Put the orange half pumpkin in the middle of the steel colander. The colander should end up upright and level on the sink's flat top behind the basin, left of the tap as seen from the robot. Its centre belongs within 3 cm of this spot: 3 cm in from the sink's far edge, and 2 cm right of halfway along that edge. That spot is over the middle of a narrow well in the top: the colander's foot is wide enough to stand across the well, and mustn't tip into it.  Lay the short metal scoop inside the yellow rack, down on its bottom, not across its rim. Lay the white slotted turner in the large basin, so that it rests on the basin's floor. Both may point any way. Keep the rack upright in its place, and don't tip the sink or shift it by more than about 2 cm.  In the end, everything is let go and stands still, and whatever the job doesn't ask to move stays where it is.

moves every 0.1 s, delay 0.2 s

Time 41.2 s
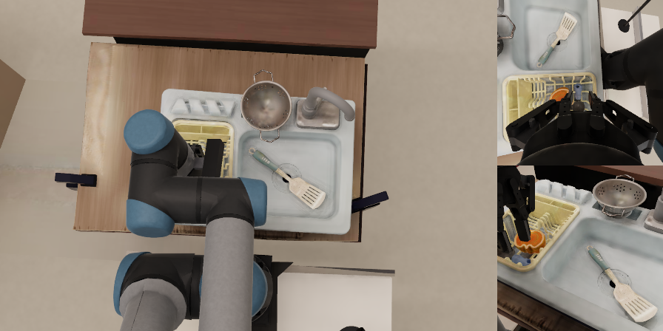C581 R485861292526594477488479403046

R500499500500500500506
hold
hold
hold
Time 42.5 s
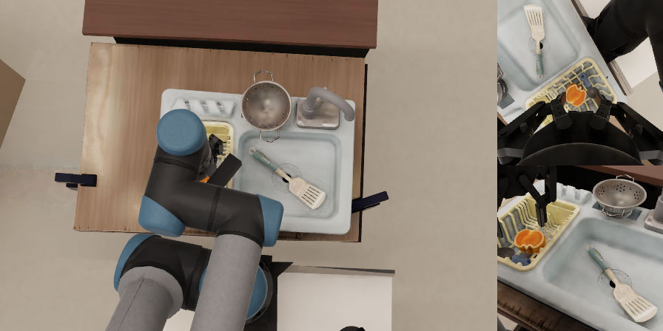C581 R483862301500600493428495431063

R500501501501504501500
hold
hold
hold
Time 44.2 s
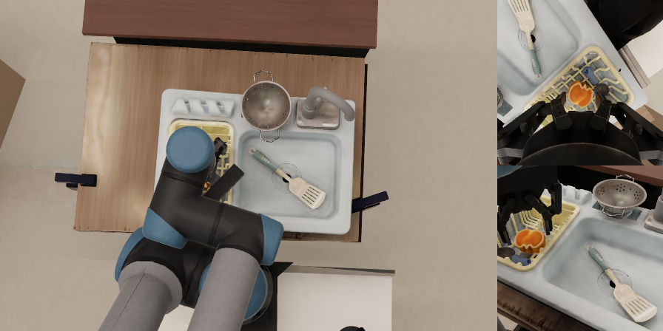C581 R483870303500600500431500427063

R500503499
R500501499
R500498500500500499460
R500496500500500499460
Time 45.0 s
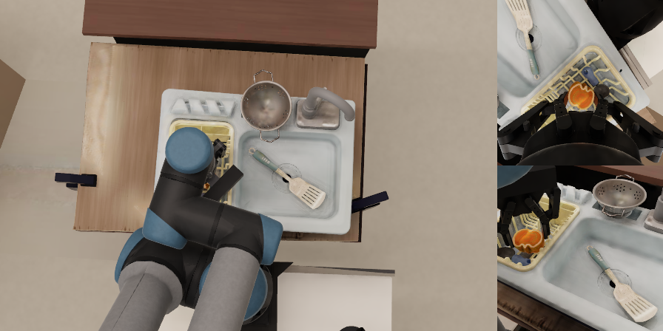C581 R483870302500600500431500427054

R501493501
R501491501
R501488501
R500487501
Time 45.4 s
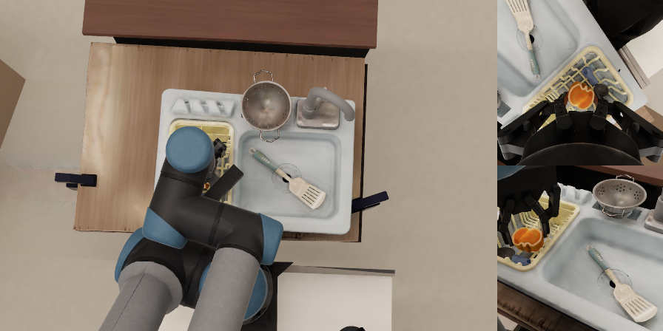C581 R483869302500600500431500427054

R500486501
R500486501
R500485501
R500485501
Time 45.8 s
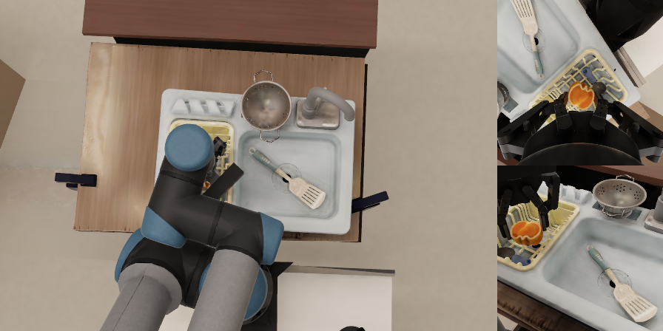C581 R483864302500600500431499427054

R500485501
R500486501
R500490501
R500495501
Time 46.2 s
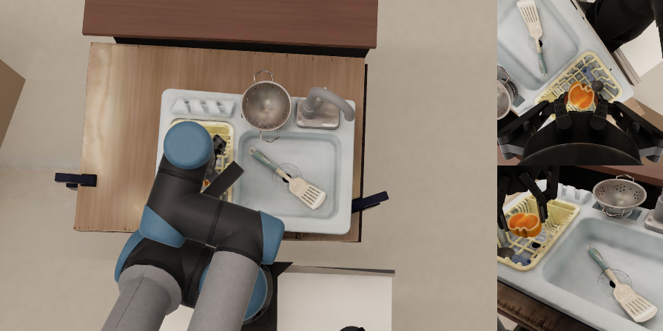C581 R483859302500600500431500427054

hold
hold
R505495508500501500490
R520485526500504500490
R542474550500508500490
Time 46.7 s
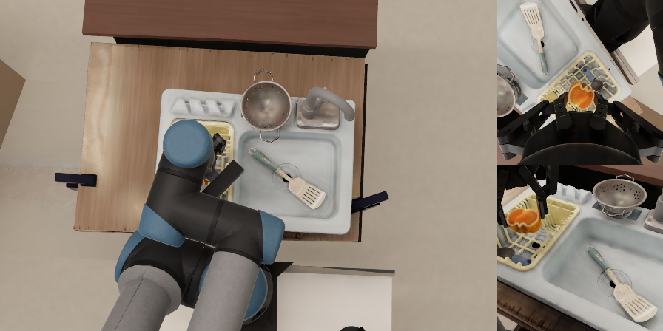C581 R483858303500600500431500428054

R563469567500510500490
R574473570500511500490
R573481561500510500490
R554490540500507500490
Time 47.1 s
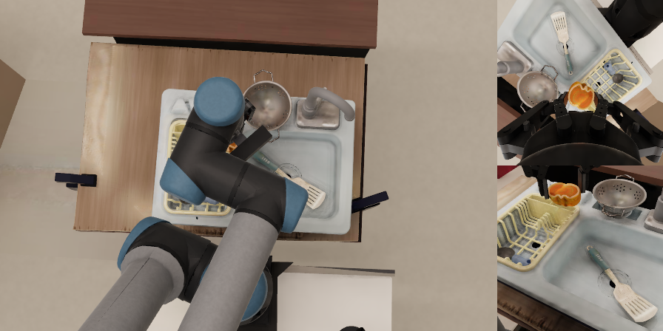C581 R502848324500600500423500436054

R527497518
R507500504
hold
hold
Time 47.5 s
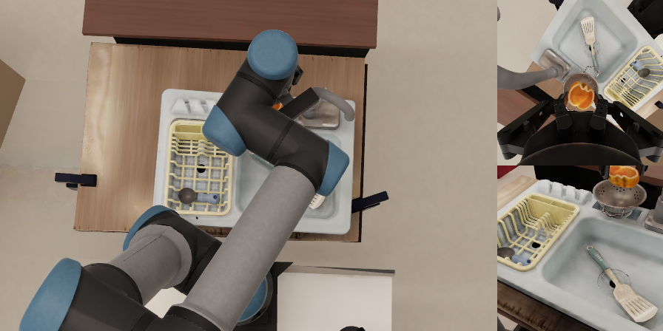C581 R516845334500600500420500441054

hold
R501512501
R500533501
R499542499
R499527498
R499509499
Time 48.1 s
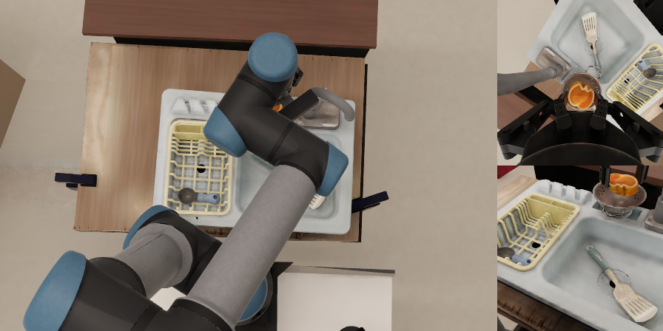C581 R516854335500600500420500441054

hold
hold
hold
R499500499500500500514
R499500499500500500508
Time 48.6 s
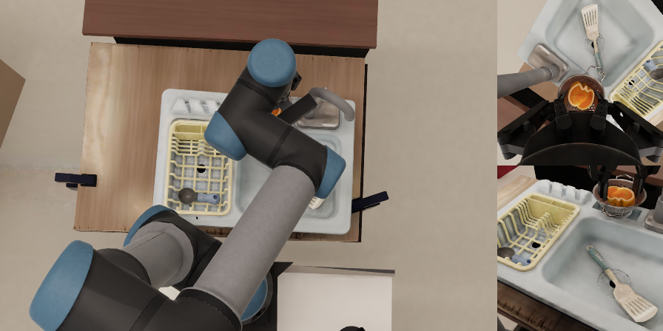C581 R516856335500600500420500441054

R500500499500500500508
hold
R500499499
R499497500
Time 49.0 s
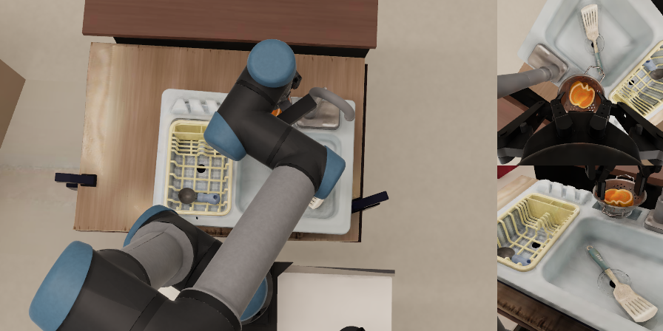C581 R516856334500600500420500441062

R500493500
R500488501
R501485500
R501484501
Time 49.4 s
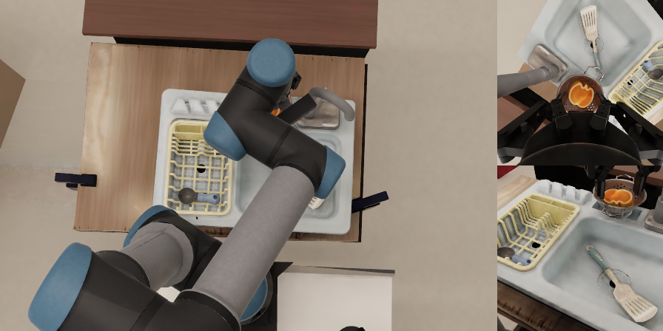C581 R515855334500600499420499441062

R500484500
R500484500
R498484499501500499507
R497485499501500499507
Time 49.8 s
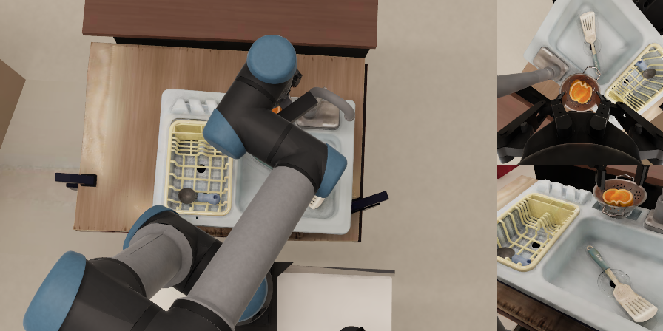C581 R515850334500600499420499441062

R496485499500500500512
R496485498500500500506
R496485498500500500510
R496486497501500499505
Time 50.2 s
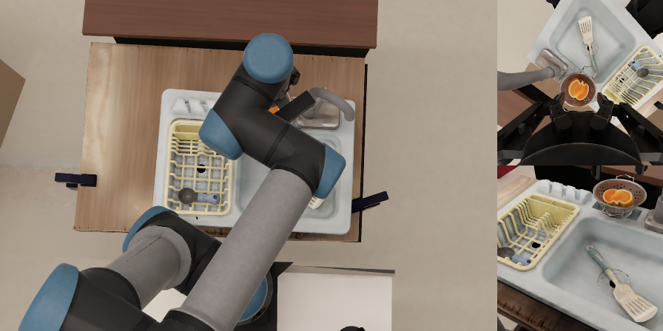C581 R514845333500600499420499441074

R496486498501500500510
R495485498501500500506
R497489499500500500505
R499494500
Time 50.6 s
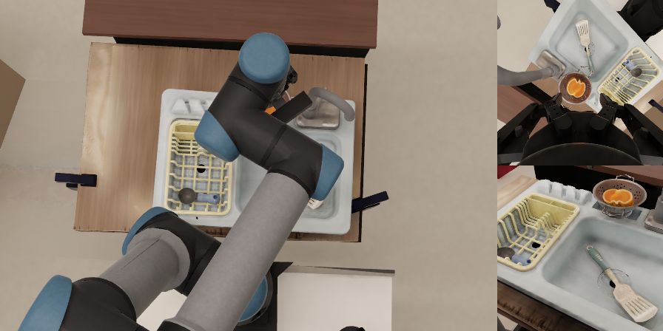C581 R512840332499600500419499441085

R501498501
R501498501
R501498501
hold
hold
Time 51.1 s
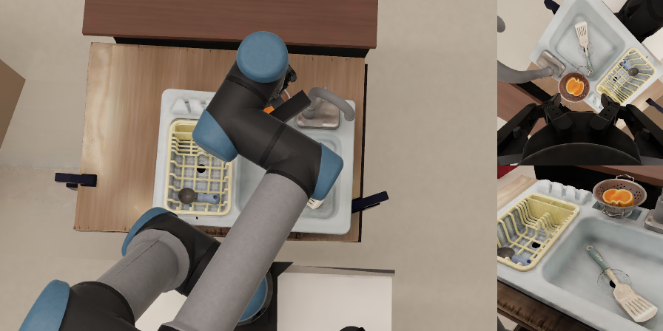C581 R511839331500600500419499441085

hold
hold
hold
hold
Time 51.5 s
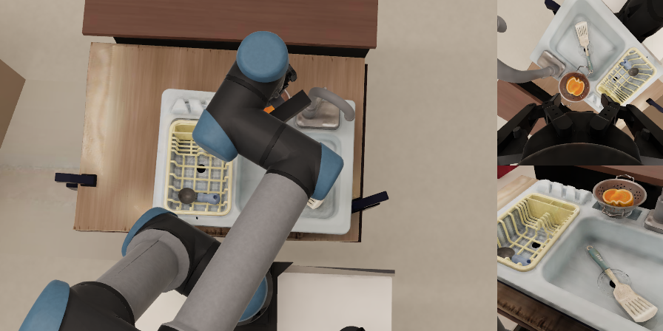C581 R512839331500600500419500441085

hold
hold
hold
hold
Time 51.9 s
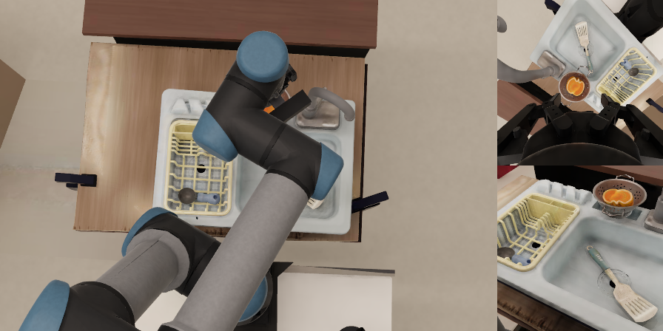C581 R512839331500600500419500441085

hold
hold
hold
hold
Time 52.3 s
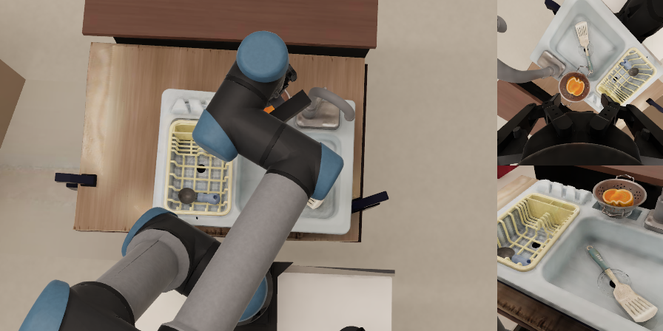C581 R512839331500600500419500441085

done
